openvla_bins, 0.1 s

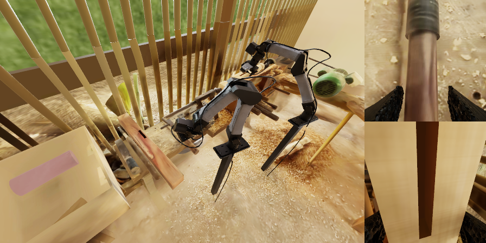R 513 -387 1175, -20 51 84, -62 -73 29, 76. L 5 88 910, -30 25 92, 82 -42 38, 52. Camera 723, 0 -72 -70

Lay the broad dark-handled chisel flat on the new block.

128 128 128 128 128 128 97 128 128 128 128 128 128 142
